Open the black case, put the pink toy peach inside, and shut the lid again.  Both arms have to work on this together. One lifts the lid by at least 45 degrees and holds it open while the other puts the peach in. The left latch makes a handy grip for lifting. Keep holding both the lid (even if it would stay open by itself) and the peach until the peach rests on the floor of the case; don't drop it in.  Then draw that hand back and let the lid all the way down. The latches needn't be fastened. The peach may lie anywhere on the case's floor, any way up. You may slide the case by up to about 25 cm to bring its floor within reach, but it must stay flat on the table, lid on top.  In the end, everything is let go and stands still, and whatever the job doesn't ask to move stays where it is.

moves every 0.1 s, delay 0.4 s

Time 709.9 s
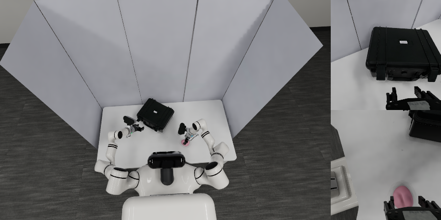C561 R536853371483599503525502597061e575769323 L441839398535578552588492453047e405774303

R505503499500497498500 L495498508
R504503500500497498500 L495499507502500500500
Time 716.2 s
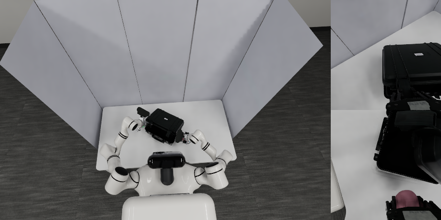C561 R533840372489593536529468590054e581775310 L465811395523589539586500449023e416759327

R500495499 L508492507
hold
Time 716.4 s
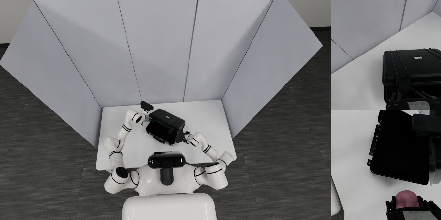C561 R534834373491590542534463586054e582775308 L470804402521591536586500449023e423750335

hold
hold
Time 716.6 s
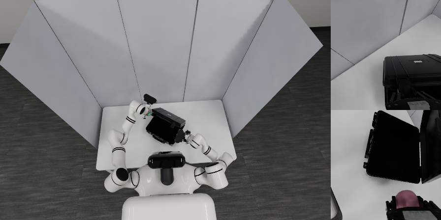C561 R534829373492588547537459583053e581776308 L474799408520591535586501449022e428744339

R496500504 L503498503
R491500507 L506496508
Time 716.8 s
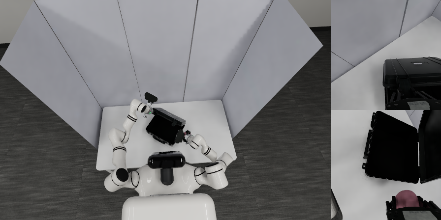C561 R534829372492588546537459584053e581776307 L474799408520591535586501448022e429743340

R488500509 L508494511
R487500509 L507495510
R488500509 L507496510
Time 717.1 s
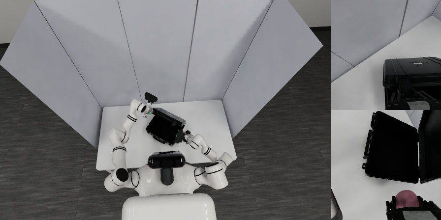C561 R533829373492588547537459584053e580776308 L474799408520592534586500448022e430742340

R488500509 L507496510499499500490
R488499510 L507496510
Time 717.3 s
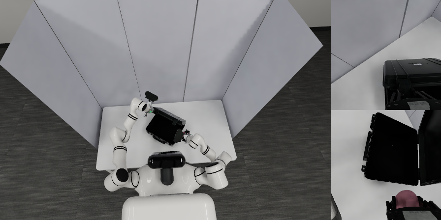C561 R531829374492588547537459584053e578776310 L475797411521592535586500448022e431740341

R488499509e494494515 L507496510
R492500506e499493512 L504498506
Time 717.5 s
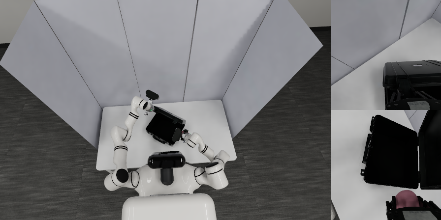C561 R528829376492588547537459584053e576776312 L477796413521591535586500448022e434737342

R493502506 L502499502
R493504508
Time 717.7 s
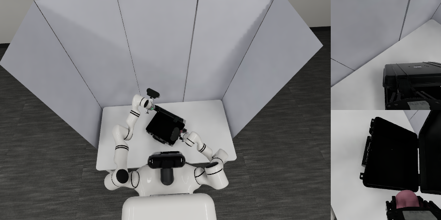C561 R526829378492588547537459584053e574776314 L478795415520592534586500449022e437734343

R489504509
R488504509
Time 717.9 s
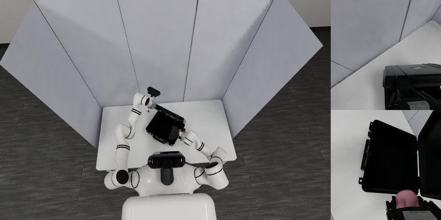C561 R523829379492588547537459583053e573775316 L479795416520592534586500449023e439732343

R488504509e494494512
R488504509e495492513
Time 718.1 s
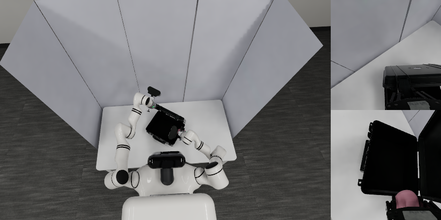C561 R522830380492588547537459583053e572774318 L479795416520592534586500449022e439732343

R490504509
R490503510
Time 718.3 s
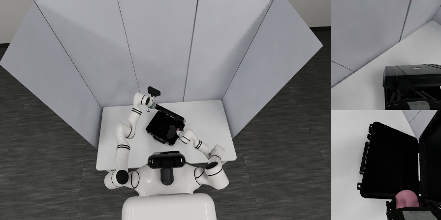C561 R520831382492588546537459584053e570774320 L479795416520592534586500449022e439732343

R490506508
R491509508
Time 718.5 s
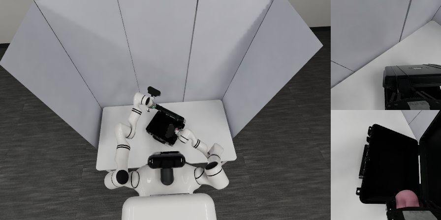C561 R517832383492588546537459583053e568773322 L479794416520592534586500449022e439732343

R493511507e497494508
R492511507e497492510
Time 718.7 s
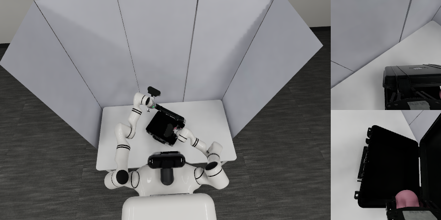C561 R515832385493588546537459584053e567772323 L479794416520592534586500449022e440732343

R494509509
R495510509
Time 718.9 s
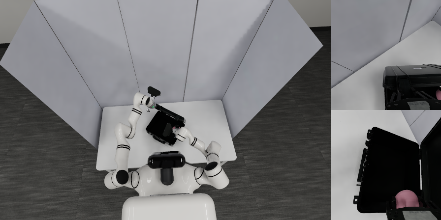C561 R513834387492588547537459583053e565771324 L479794417520592534586500449022e440732343

R492511507
R492510507
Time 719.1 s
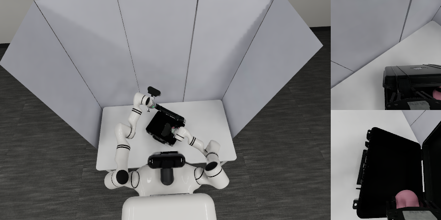C561 R511836388492588546537459584053e564770326 L479794417520592534586500449022e440732343

R494511507e496493508
R496513506e497493508
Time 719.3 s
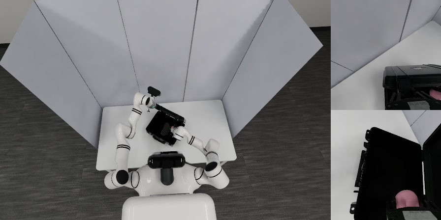C561 R510838390492588547537459583053e563770327 L479794417520592534586500449022e440732343

R499513507
R499513507
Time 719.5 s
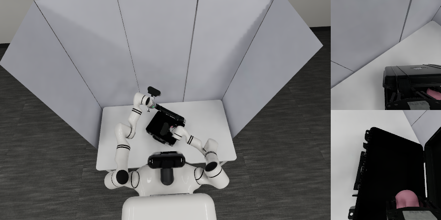C561 R508840391492588547537459583053e561769327 L479794417520592534586500449022e440732343

R496514505
R496514505
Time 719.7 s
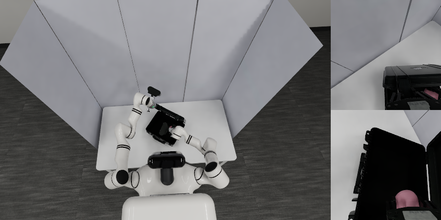C561 R507843392492588546537459584053e560769328 L479794417520592534586500449022e440732343

R497514505e495495506
R497513505e495493507
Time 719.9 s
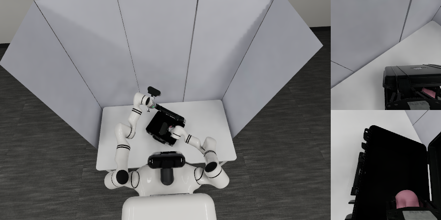C561 R507846393492588547537459583053e559768329 L479794417520592534586500449022e440732343

R499507505
R501508504
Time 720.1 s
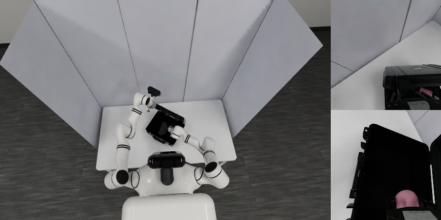C561 R506848394492588547537459583053e557768329 L479794417520592534586500449022e440732343

R499512503
R499513503
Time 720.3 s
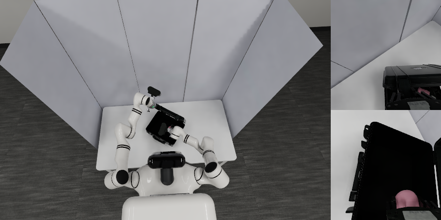C561 R505851395492588546537459584053e556767330 L479794417520592534586500449022e440732343

R499512503e494495504
R499511502e495494505
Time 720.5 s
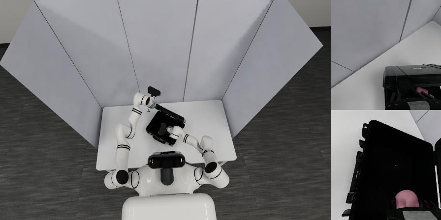C561 R505852396492588547537459583053e555767330 L479794417520592534586500449022e440732343

R501508504
R502507505
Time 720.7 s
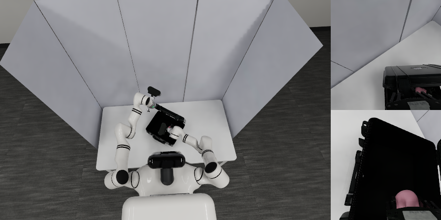C561 R505855397492588547537459583053e554767330 L479794417520592534586500449022e440732343

R499508502
R499507501
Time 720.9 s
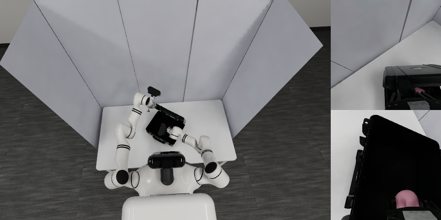C561 R504858396492588546537459584053e553766331 L479794417520592534586500449022e440732343

R499507501
R500506502e495495504
